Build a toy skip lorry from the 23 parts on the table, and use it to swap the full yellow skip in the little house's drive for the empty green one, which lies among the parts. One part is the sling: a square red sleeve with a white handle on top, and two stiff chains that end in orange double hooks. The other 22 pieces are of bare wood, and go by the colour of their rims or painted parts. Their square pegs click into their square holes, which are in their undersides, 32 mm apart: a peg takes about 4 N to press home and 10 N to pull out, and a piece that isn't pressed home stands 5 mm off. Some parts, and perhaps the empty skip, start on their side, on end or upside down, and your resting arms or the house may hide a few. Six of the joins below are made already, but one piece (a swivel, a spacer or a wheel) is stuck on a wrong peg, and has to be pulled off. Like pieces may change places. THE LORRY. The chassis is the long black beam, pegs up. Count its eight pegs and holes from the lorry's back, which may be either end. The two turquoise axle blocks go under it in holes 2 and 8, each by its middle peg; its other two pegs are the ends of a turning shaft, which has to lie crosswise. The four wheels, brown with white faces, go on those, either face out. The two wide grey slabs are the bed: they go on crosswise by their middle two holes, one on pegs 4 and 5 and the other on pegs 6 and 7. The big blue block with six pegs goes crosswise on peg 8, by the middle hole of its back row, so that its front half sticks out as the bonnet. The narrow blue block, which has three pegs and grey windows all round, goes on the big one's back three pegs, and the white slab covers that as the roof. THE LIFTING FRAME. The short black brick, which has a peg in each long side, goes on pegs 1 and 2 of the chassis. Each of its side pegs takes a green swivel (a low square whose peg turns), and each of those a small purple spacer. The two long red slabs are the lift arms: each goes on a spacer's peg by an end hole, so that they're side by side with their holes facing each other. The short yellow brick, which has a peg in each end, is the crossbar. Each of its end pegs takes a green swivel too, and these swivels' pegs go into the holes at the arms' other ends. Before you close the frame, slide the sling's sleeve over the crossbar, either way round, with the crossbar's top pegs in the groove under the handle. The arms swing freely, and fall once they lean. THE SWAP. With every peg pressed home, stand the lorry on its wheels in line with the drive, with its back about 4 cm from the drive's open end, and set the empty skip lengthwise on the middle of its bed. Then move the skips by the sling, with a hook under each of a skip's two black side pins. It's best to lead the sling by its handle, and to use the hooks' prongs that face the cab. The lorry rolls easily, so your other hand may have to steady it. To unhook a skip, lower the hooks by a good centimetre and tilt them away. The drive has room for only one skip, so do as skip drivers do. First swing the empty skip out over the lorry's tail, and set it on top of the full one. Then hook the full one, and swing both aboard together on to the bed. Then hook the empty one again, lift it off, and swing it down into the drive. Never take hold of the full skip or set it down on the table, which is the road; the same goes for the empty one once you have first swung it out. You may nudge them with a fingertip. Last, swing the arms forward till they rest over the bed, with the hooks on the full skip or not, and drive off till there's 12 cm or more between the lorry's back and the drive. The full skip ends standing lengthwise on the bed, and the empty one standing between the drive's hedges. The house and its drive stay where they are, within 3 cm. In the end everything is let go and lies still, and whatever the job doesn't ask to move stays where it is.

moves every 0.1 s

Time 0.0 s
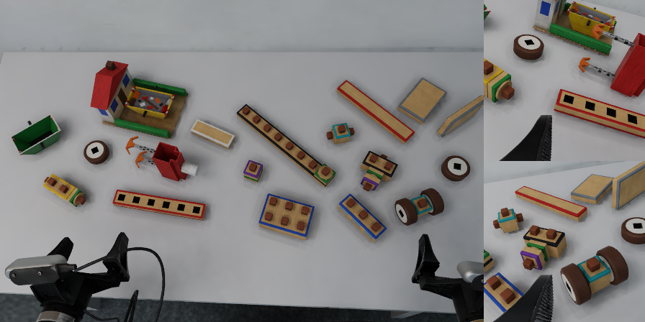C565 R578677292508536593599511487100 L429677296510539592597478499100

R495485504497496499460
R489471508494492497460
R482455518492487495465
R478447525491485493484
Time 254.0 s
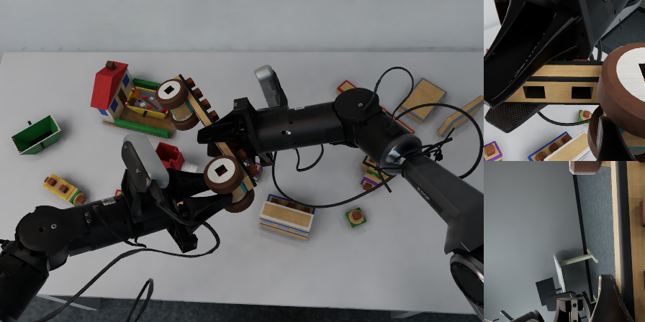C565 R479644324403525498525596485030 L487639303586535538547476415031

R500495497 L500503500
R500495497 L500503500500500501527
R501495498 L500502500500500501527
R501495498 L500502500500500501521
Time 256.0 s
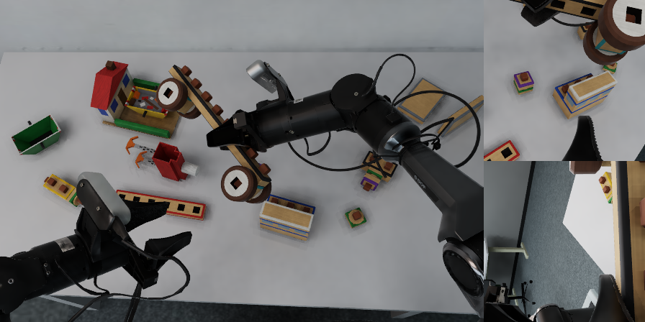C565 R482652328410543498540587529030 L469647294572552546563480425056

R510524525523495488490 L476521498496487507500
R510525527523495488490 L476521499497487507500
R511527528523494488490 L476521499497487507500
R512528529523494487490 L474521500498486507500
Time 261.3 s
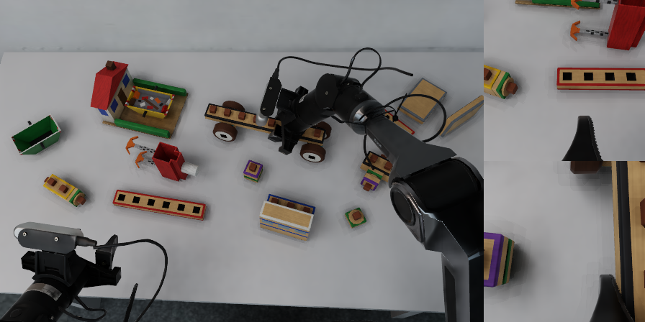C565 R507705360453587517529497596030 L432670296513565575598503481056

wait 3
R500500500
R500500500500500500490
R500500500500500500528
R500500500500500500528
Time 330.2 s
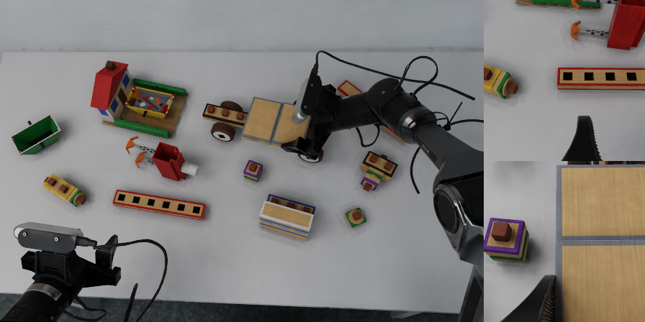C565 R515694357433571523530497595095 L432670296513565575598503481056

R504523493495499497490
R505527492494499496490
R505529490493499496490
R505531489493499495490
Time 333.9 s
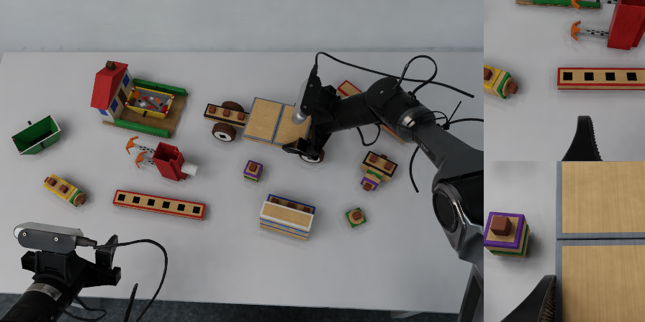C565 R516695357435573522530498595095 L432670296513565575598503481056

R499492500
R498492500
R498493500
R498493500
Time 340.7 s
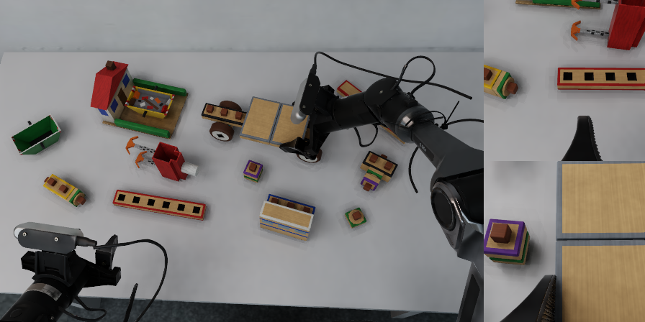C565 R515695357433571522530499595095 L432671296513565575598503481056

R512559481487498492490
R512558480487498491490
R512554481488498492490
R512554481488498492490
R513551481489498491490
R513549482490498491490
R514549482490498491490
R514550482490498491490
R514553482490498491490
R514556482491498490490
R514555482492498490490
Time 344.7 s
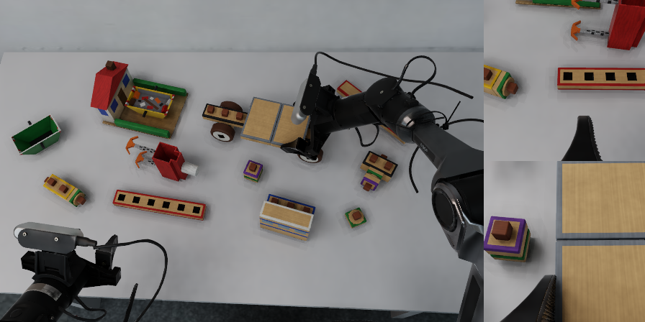C565 R515695357434571522530498595095 L432671296513565575598503481056

R502494499
R502494499
R502494499
R502494499
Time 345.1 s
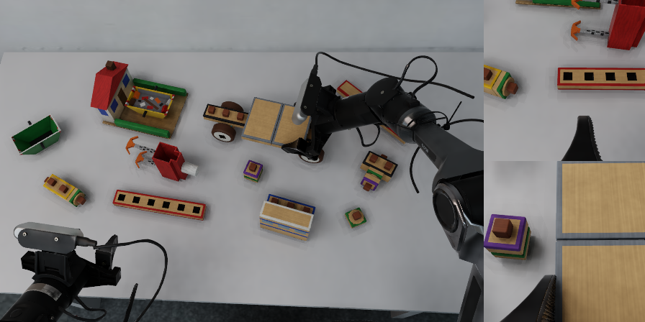C565 R516695356434572522530498595095 L432671296513565575598503481056

R501495500
R500495500
R499496500
R499496500
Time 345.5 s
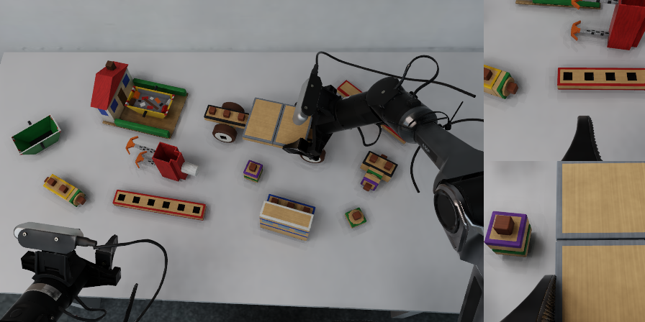C565 R516694356434572522529498596095 L432671296513565575598503481056

R499497500
R499497501
R499497502
R499497502
R499497502
R499497502
R499498501
R499498501
hold
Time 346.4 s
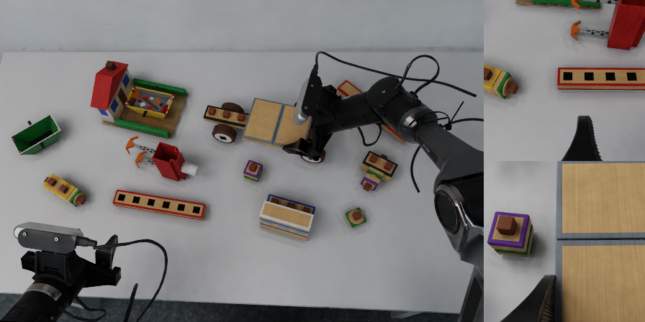C565 R516694356434572522529498596095 L432671296513565575598503481056

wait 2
R500501501
hold
R500502501
R500504501
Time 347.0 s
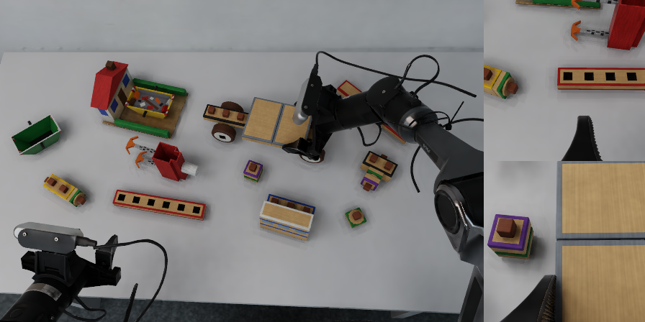C565 R516694356434572522529498596095 L432671296513565575598503481056

R500504501
R501505501
R501506500
R501506500
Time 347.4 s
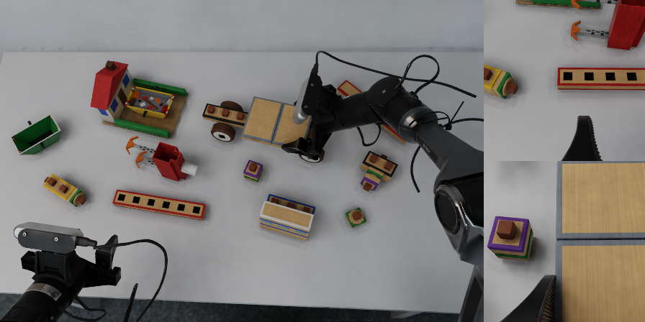C565 R516693356433571522529498596095 L432671296513565575598503481056

R501507500
R501508500
R501508500
R502509500
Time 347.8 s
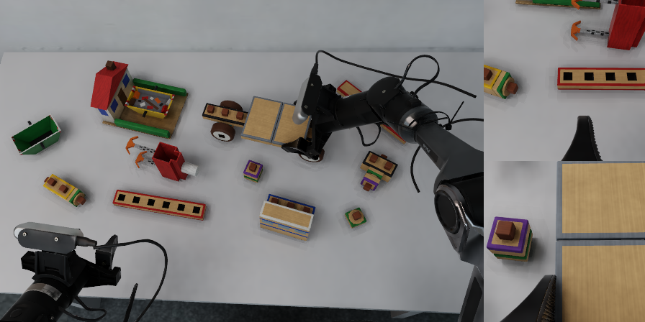C565 R516693356433571522529497596095 L432671296513565575598503481056

R502509500
R501509500
R502509500
R502508500
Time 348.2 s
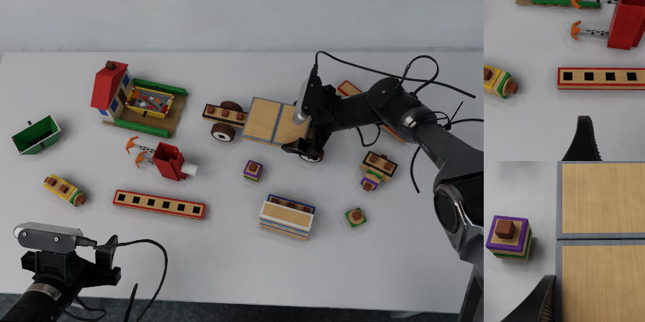C565 R516694356433571522529497596095 L432671296513565575598503481056

R502507500
R502507500
R501506500
R501504500
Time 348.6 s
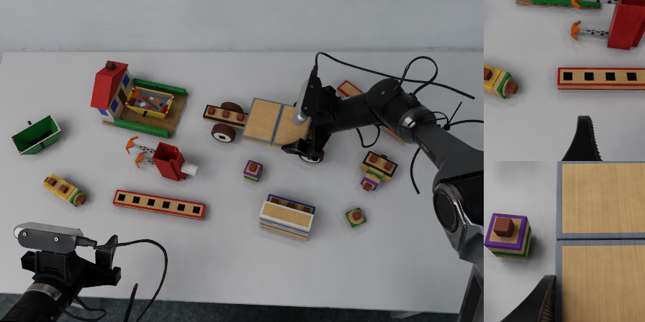C565 R516695356433571522529498596095 L432671296513565575598503481056

R501503500
R501503499
R501503499
R501503499
R501502499
R501502499
R501502499
R501502499
R501502499
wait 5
R501507498498500499490
R502513496497500498490
R502517495496500497490
R503523493495499497490
R503527492494499497490
R504532491493499496490
R505537489492499496490
R506542488490499495490
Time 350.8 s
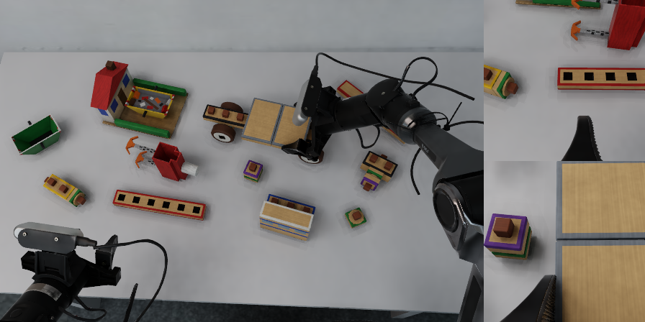C565 R516695356433571522530498595095 L432671296513565575598503481056

R506547486489499494490
R507552485488499494490
R508557483487499493490
R510560482487499492490
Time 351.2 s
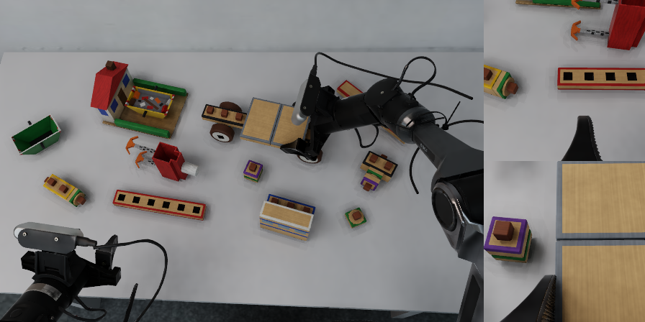C565 R515695357433571522530498596095 L432671296513565575598503481056

R510558482488499493490
R510555483488499493490
R510555483488499493490
R511552484489499492490
R511550484490498492490
R511550484490498492490
R511550484490498492490
R511552485492499492490
R511553485493499491490
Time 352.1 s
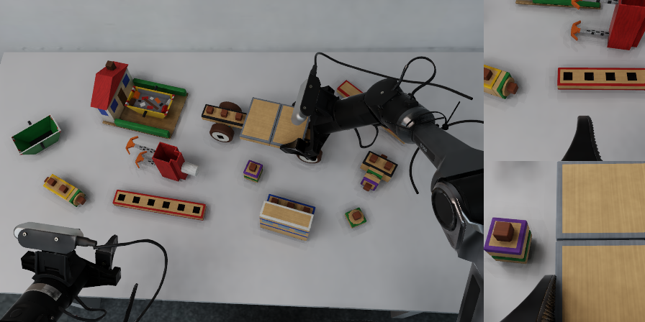C565 R515695357432570522529498596095 L432671296513565575598503481056

R512554486495499490490
R512555486496499490490
R513557486495499489490
R514558487494499489490
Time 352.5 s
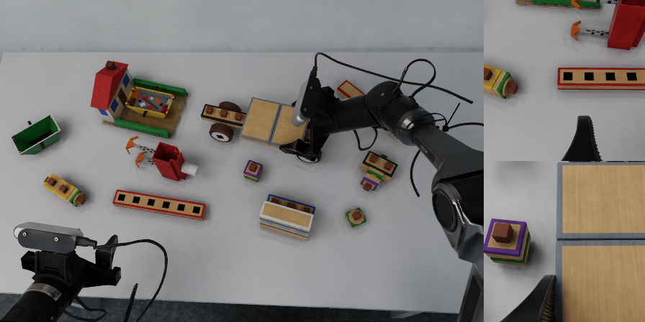C565 R515695357432569524530497595095 L432671296513565575598503481056

R514557485489499490490
R514557483485499491490
R513555482484499492490
R513553481483498492490
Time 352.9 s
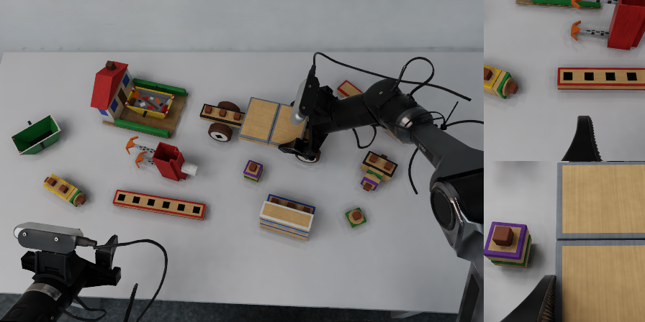C565 R514695357432570522529499596095 L432671296513565575598503481056

R514552480483498493490
R513552479482498493490
R513552479483498493490
R514552480484499493490
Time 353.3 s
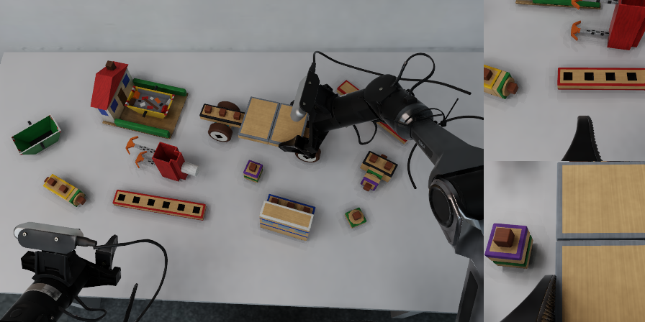C565 R514695357431570519529502596095 L432671296513565575598503481056

R514553481489499491490
R514554482494499490490
R514555481493499490490
R515558481491499490490
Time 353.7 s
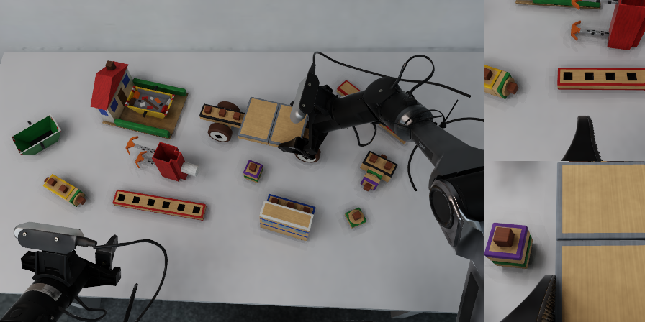C565 R514695357432570521529500596095 L432671296513565575598503481056

R515558481490499491490
R515558481489499491490
R515558481489499491490
R515557482489499490490
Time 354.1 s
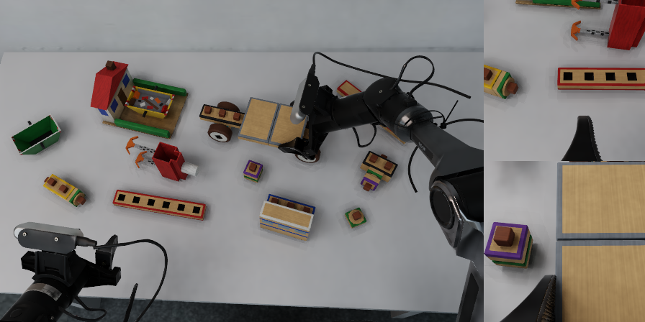C565 R514695357431570521529499596095 L432671296513565575598503481056

R515557482489499490490
R515557482489500491490
R513542486491500492490
R511527489494500494490
R509514493496501495490
R507501496499501496490
R505496498499501498490
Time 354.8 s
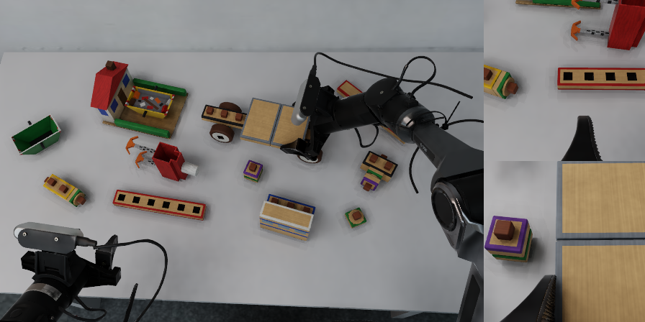C565 R515695356433571522529498596095 L432671296513565575598503481056

R502491499500501499490
R501492500
R501493501
R500494501
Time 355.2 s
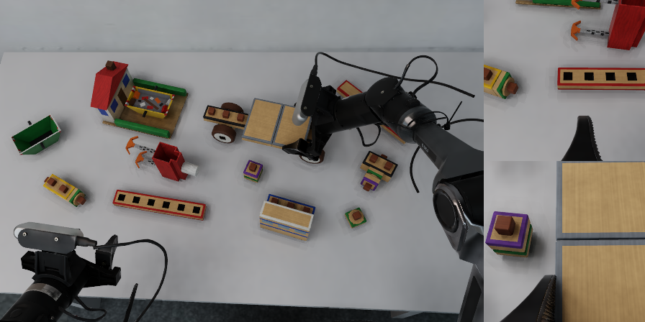C565 R516695356434572522529498596095 L432671296513565575598503481056

R500494501
R500494501
R500494501
R499494501
R499495501
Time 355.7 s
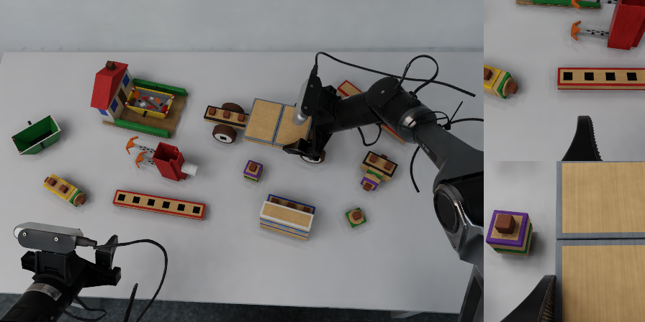C565 R516694356435573522529498596095 L432671296513565575598503481056

R499496501
R498496501
R498496501
R499496501
R499496501
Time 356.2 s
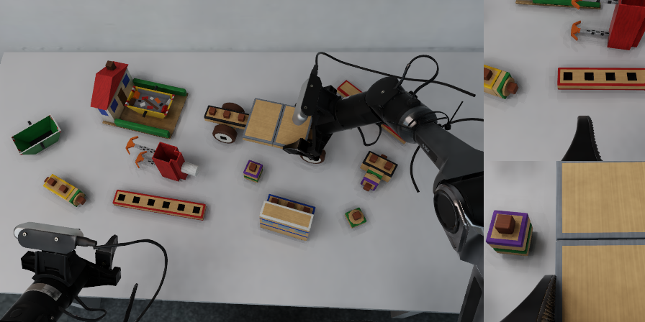C565 R516694356435573522530498596095 L432671296513565575598503481056

R499497501
R499497501
R499497501
R499498501
R499498501
R499498501
R499498501
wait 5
R500502498
R501504497499499499490
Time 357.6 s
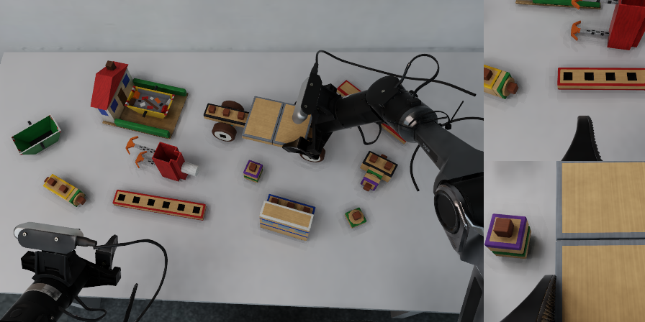C565 R516694356434572522530498595095 L432671296513565575598503481056

R501504497
R501504497
R501504497499499499514
R502504497499499499506
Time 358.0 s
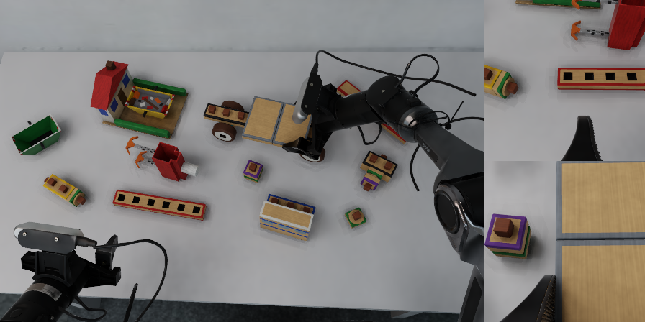C565 R516693356434572522530498595097 L432671296513565575598503481056

R501504497499499499505
R501505498
R502507498
R502507498
R506501498
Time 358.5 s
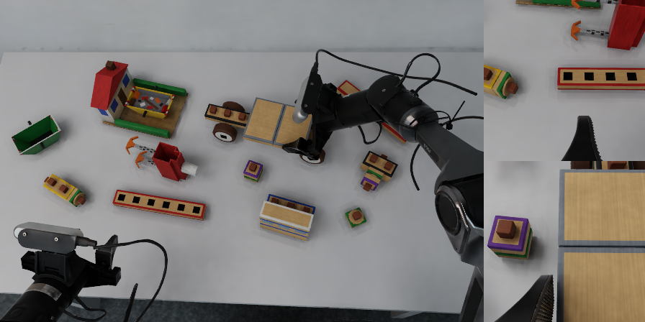C565 R516693356434572522529497596099 L432671296513565575598503481056

R510496497
R515489495
R518482495
R508481495498496494500
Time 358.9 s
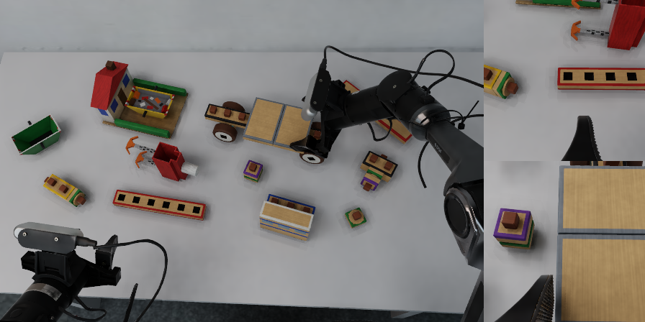C565 R520689355435573521528498596099 L432671296512565575598503481056

R497483495496493489500
R493484499496493483500
R491488499496495481500
R494500499497497486460
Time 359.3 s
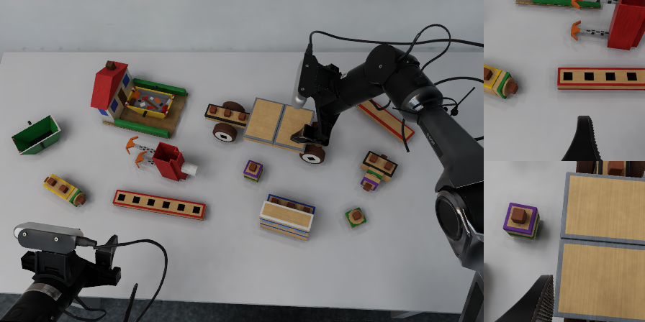C565 R518682356446583515521496598092 L432671296513565575598503481056

R498509499498499491460
R499514500499500495460
R498514501499500497460
R497511501500500498460
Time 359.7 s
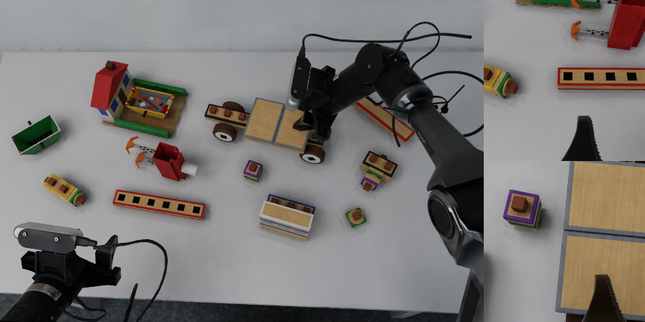C565 R519684355451586513520497598028 L432671296512565575598503481056

R497508500500500499475
R498505501500500500491
R498505501
R498505501
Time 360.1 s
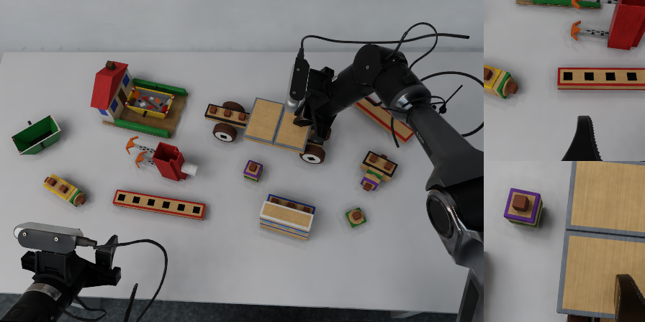C565 R519685355452587512520497598011 L432671296512565575598503481056

R498505501
R498504501
R498503501
R499502500
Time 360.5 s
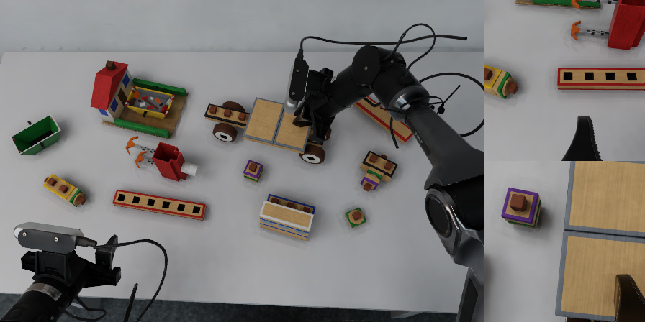C565 R518686356452587512520497598011 L432671296512565575598503481057

hold
hold
hold
hold
R499505500
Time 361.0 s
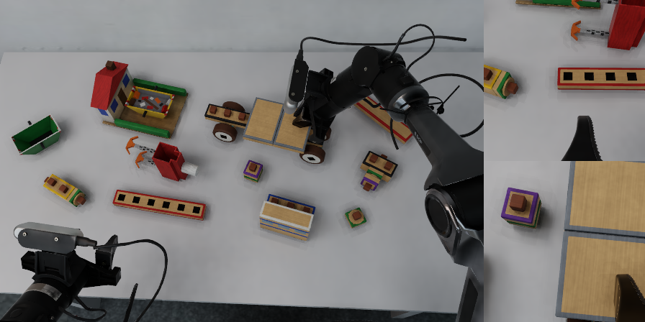C565 R518686355452587512520497598011 L432671296512565575598503481057

R500510501500501500500
R500514501
R500516501499501500500
R500512501
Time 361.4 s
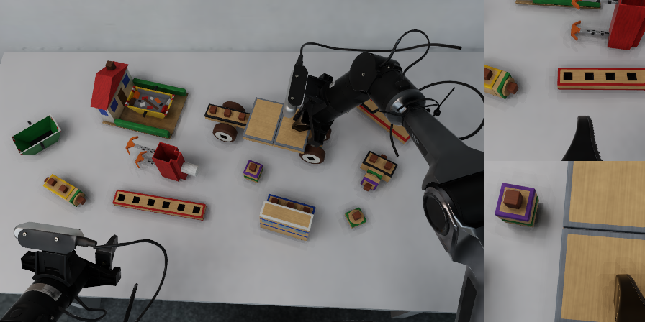C565 R518690356452587512522498598011 L432671296512565575598503481057

R500508500
R500504500
R500503500
R500503500
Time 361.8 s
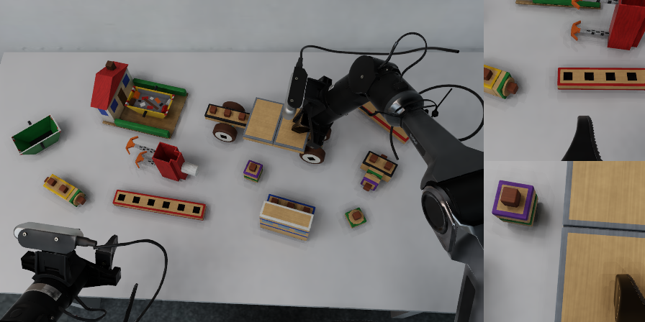C565 R518692356452587512522499597011 L432671296512565575598503481057

R500503500
R500503500
R501503500
R501503500
R501504500
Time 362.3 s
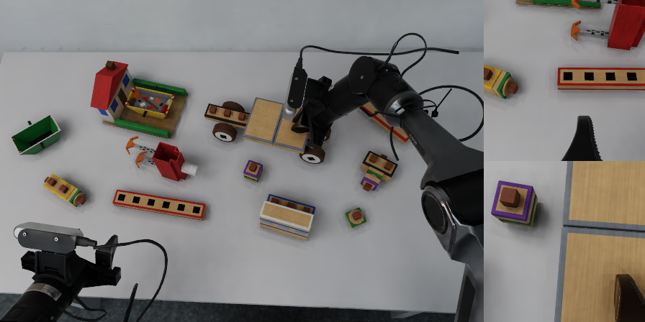C565 R518692356451586513522498598011 L432671296512565575598503481057

R501504500
R501505500
R501505500
R501506500
R502510498499499498500
R503514497497499498500
R504518496496499497500
R504521495495499497500
R505525494494498496500
R506528492493498495500
R507532491492498495500
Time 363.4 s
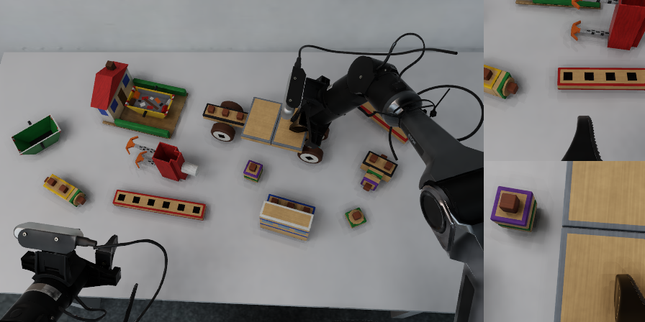C565 R517692356451586513522498598011 L432671296512565575598503481057

R509536490491498494500
R511539488490498493500
R512543487489498493500
R512542487490498493500
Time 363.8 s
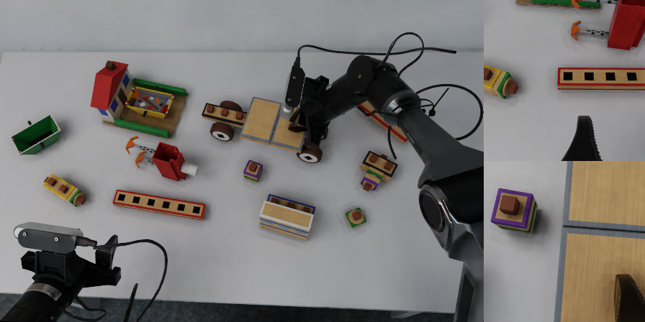C565 R517692356450586512522499598011 L432671296512565575598503481057

R512545487489498492500
R513548485488498492500
R514549485488498491500
R515552484487498491500
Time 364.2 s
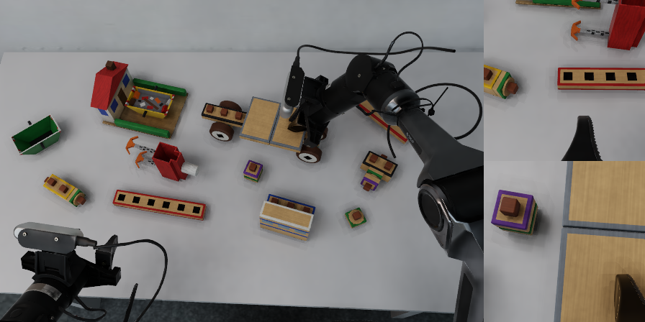C565 R516692356450586512522499598011 L432671296512565575598503481057

R515554483487497491500
R516556482487497490500
R517555482487497490500
R517554482487497490500
R517553482488497490500
R517552482488497490500
R517553482488497490500
R517553482487497490500
R518553482487497490500
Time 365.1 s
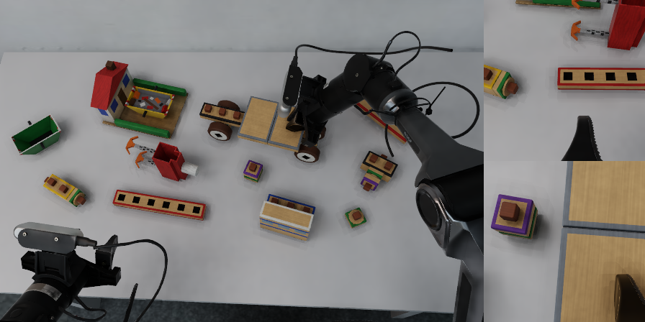C565 R515692357450586511522500598011 L432671296512565575598503481057

R518552483488497490500
R517552482488497490500
R516539485491498492500
R514526487493498493500
R513517489495498494500
R511505491497498495500
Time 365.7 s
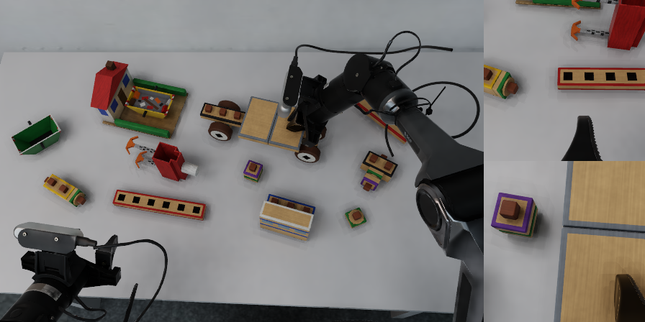C565 R516692356451586511522499598011 L432671296512565575598503481057

R510498493499498496500
R508492494499498498500
R505484496501499499500
R503476499502499501500
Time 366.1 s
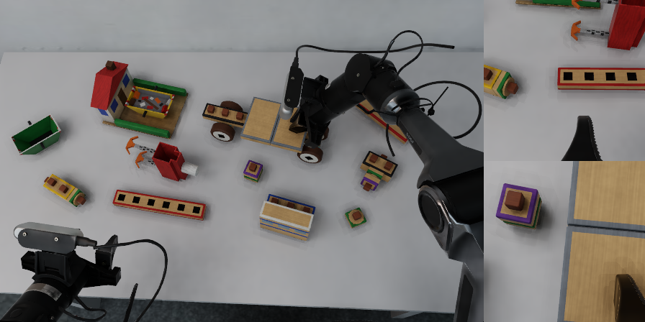C565 R517691355452587511520499598011 L432671296512565575598503481057

R503479500
R503485500
R504490500
R504491500
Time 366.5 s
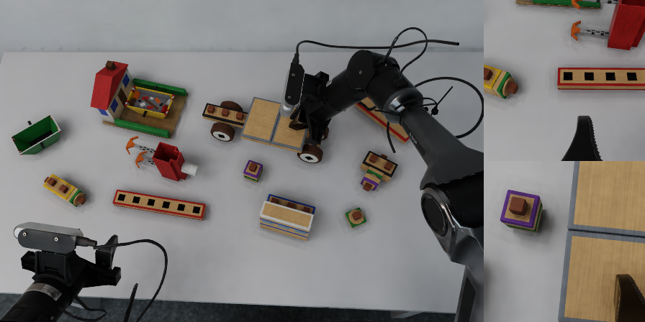C565 R517688355451587512519498598011 L432671296512565575598503481057

R504491501
R504492501
R503493501
R503496501
